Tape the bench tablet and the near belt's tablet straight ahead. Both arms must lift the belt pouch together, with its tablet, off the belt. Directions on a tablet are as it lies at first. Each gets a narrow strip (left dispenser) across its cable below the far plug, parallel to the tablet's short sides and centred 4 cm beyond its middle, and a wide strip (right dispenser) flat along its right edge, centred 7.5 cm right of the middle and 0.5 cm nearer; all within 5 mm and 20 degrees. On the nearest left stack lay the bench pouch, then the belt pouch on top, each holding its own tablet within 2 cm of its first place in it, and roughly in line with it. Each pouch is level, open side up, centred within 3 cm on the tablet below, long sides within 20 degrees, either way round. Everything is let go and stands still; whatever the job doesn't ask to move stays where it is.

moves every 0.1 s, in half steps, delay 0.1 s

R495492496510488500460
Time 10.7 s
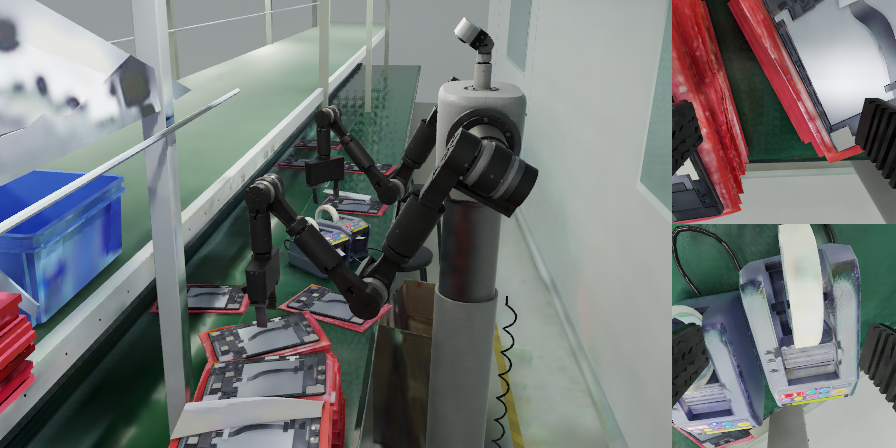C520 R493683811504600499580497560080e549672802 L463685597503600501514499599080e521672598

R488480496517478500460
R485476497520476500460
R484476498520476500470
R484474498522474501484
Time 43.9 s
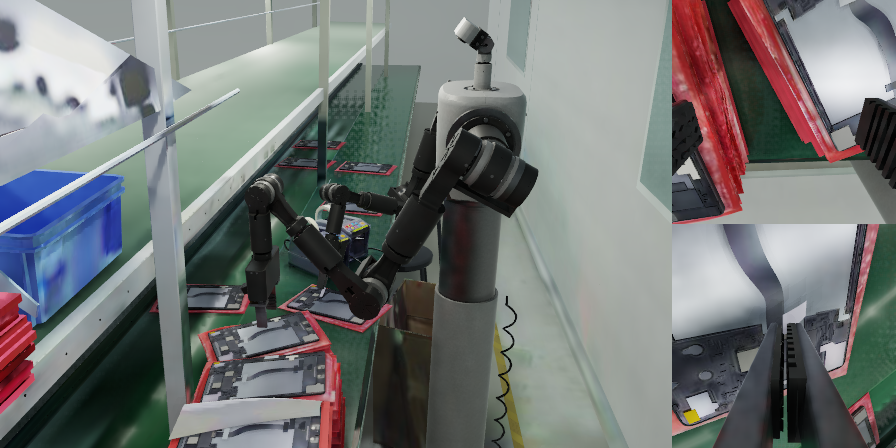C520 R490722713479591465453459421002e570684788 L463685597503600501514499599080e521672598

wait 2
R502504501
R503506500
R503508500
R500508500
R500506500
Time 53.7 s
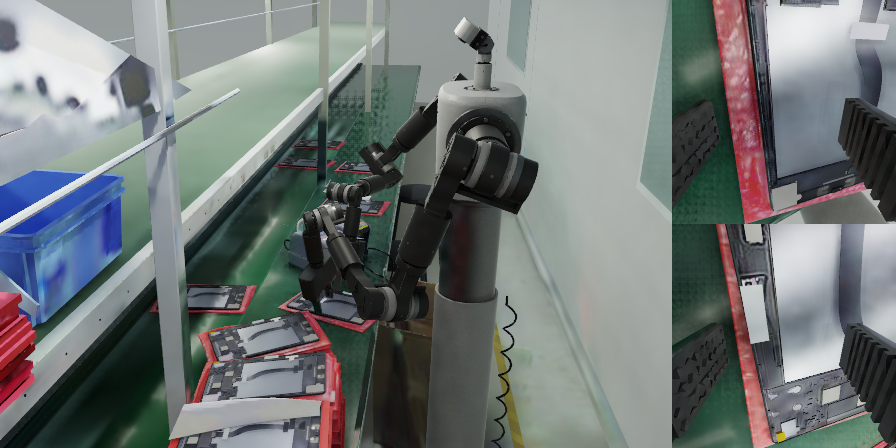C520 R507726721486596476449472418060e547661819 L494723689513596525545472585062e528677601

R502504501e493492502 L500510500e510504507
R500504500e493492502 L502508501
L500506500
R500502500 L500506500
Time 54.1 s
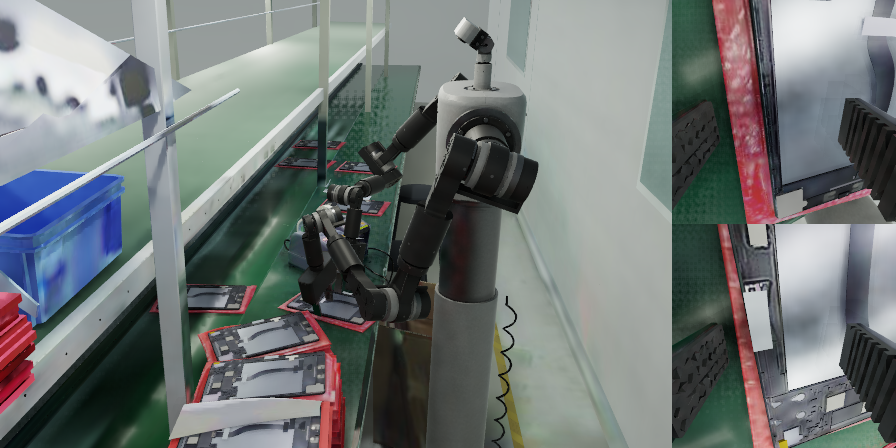C520 R507728721486596476449472418060e547661819 L494725689513596525546472584062e529678601

R500504500 L501506498500502500500
L500504500
L498504499
R500502500 L498504499
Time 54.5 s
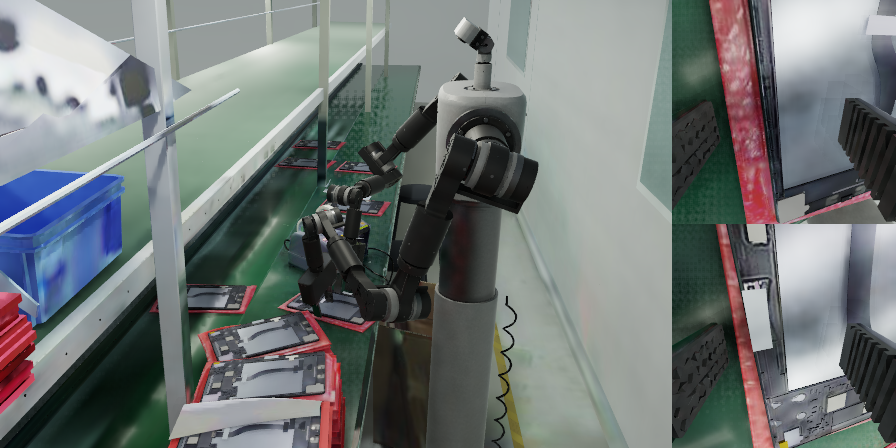C520 R507728721486596476449472418060e547661819 L494726689513596525547472584062e529678601

L500504500
R500504500 L500506500
L500506500498502499500
R500502500 L500506497
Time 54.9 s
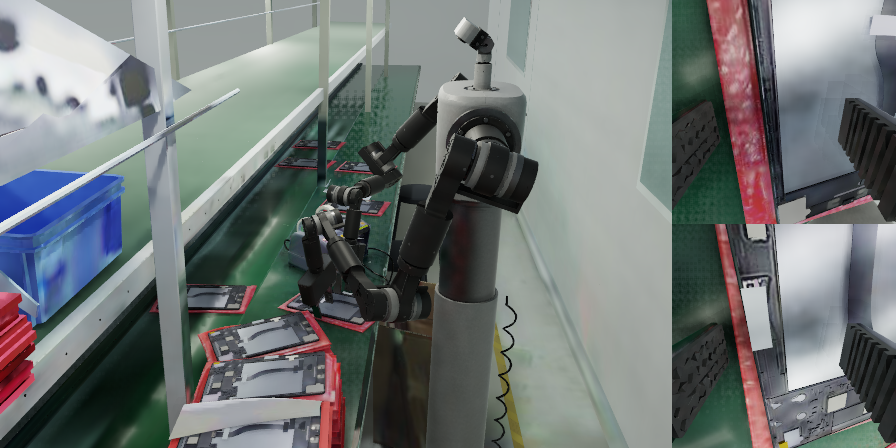C520 R507728721486596476449472418060e547661819 L494728689513596524547472584062e529678601

R500504500 L498504499
L500504500
L500504500
hold
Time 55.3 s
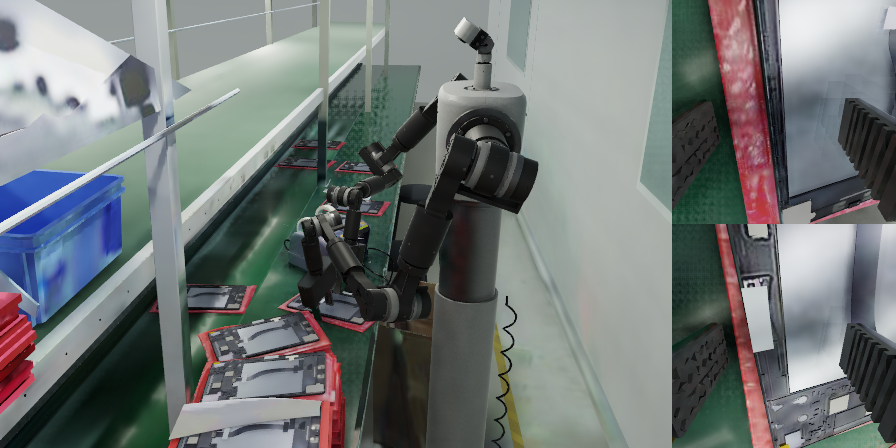C520 R507729721486596476449472418060e547661819 L494729688514596524547472584062e529678601

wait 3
R500502500502498501500
R500504500 L499502502502502501500
R500504500 L499504502
R502504501 L501504498
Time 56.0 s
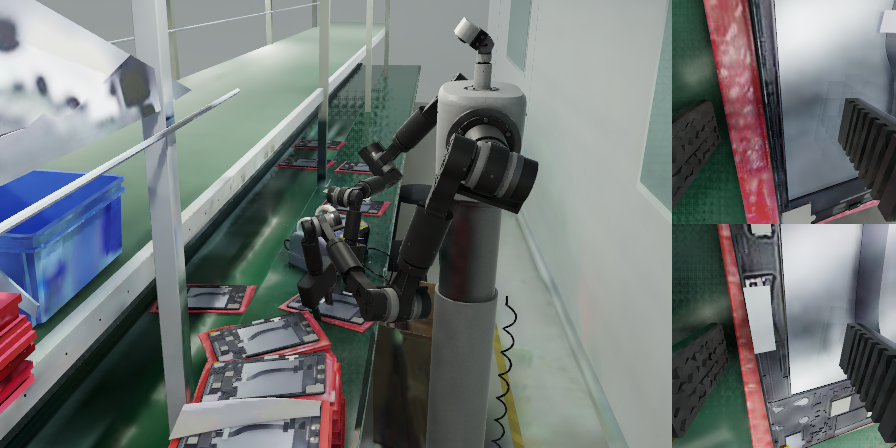C520 R507729722486596477450473418060e547661819 L493729689514596524548472583062e529678601

R502504501 L500504500
R500506500 L500504500
R500504500 L500504500
R499504502 L500504500
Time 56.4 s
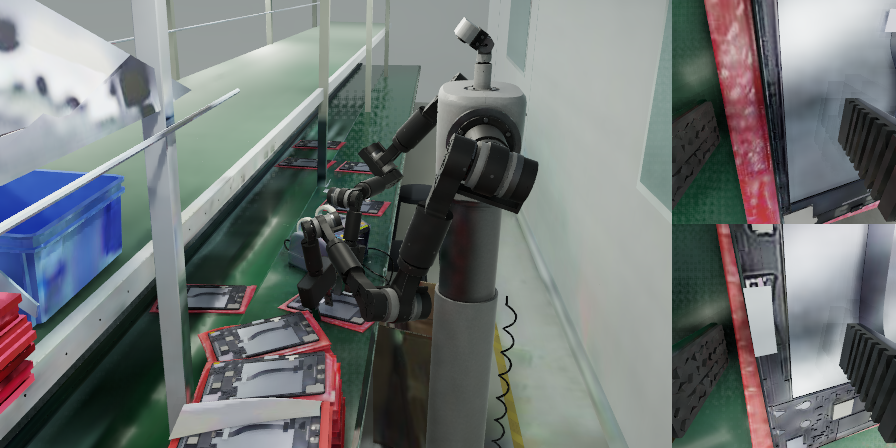C520 R507730722486596477450473418060e548661819 L493729689514596525548472583062e529678601

R500506500 L500504500
R500506500 L500504500
R500504500 L500504500
R500500500 L500500500
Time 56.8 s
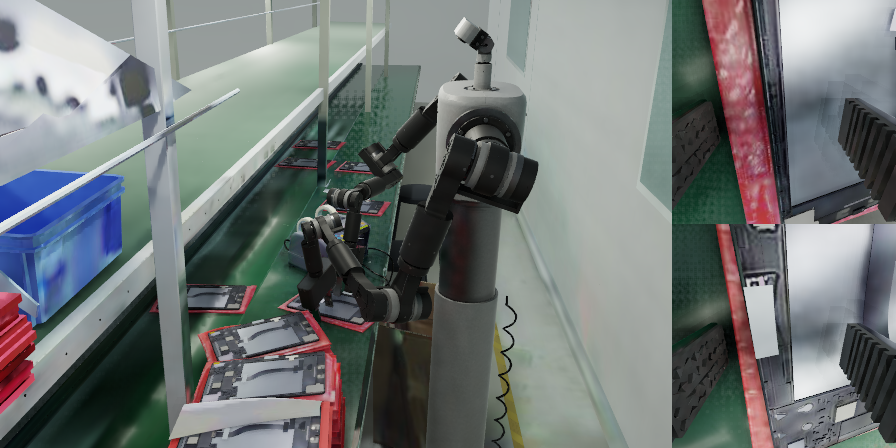C520 R507731722486596477450473418060e548661819 L493730689514596525548472583062e529678601

L500500500
R500500500
R500498500
R502496501
hold
L500502500
L500504500498498499500
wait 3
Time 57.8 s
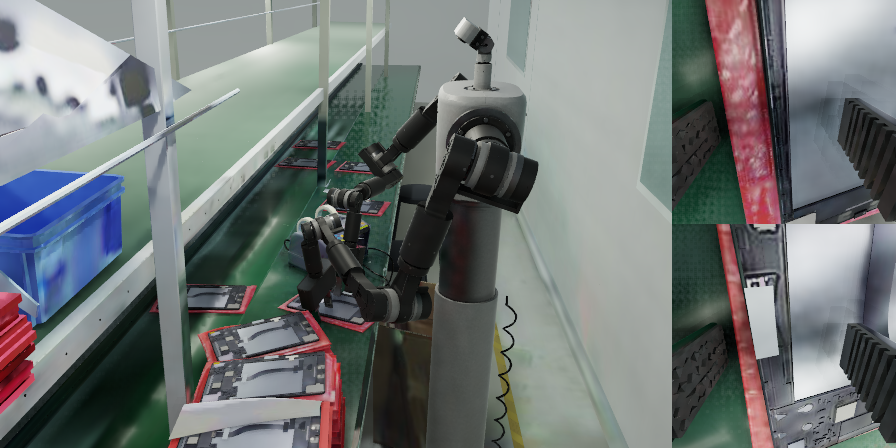C520 R507731722486596477450473418060e548661819 L493731689514596524547472584062e529678601

L500498500
L501496498
hold
R500498500
hold
R498498499 L500498503
R497500498 L500498503
R498500496 L502500504
R496498495 L502500504
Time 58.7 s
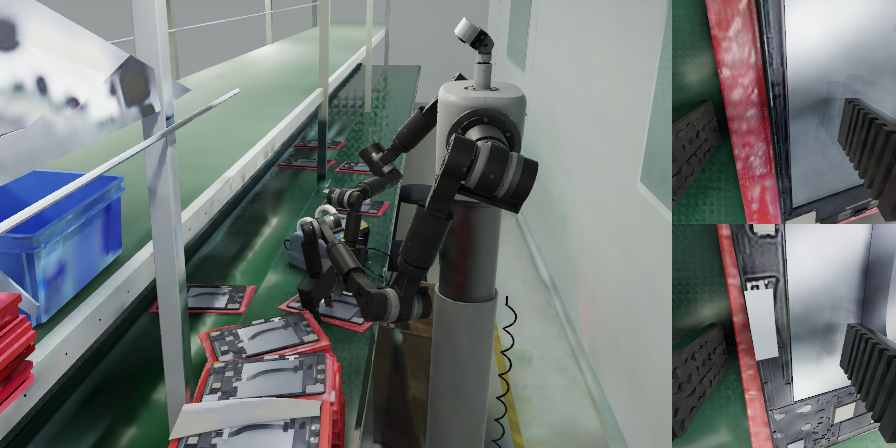C520 R507731721486596477450473418060e548661819 L493731689514596524547472584062e529678601

R496498495 L504500505
R498500496 L504500505
R498500496 L502500507
R496500495 L502500507
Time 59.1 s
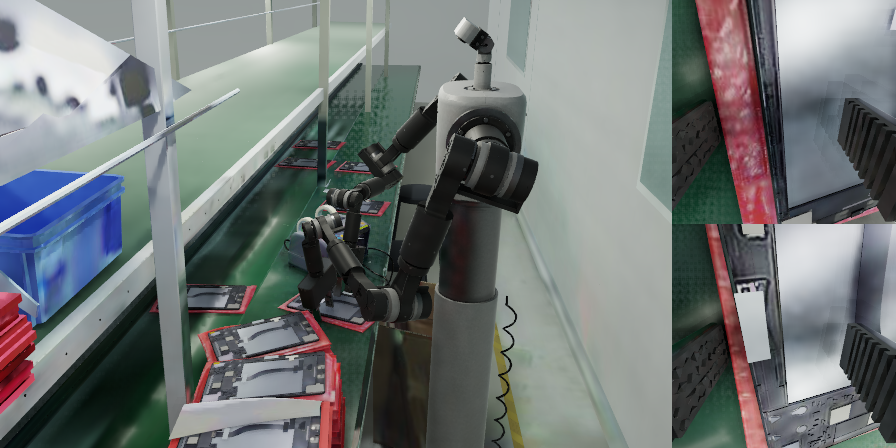C520 R507731720486596477450473418060e547661818 L494730689514596524548473584062e530678601

R498500496 L502500504
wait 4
R498496496 L502498504
R498494493 L504496505
R496476492 L504478508
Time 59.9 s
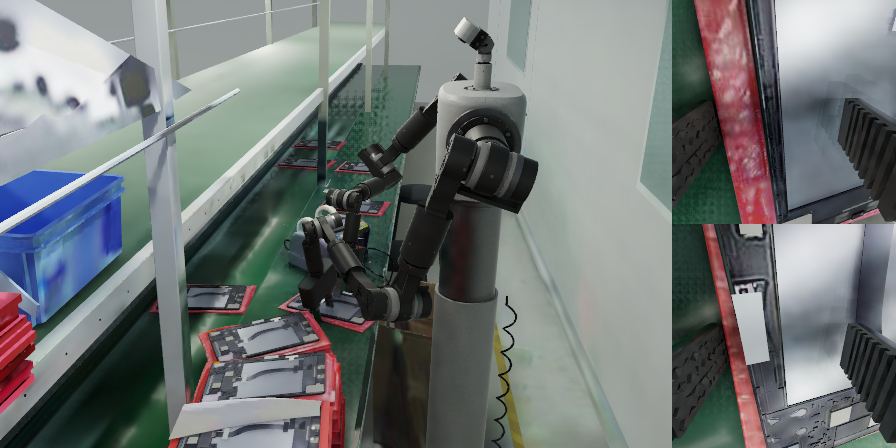C520 R507731720487596477450474418060e547661817 L494731689513596523548473584062e529678602

R495460494 L504460508
R492472494 L502472507
R494490495 L501490506
R498496496 L502498504
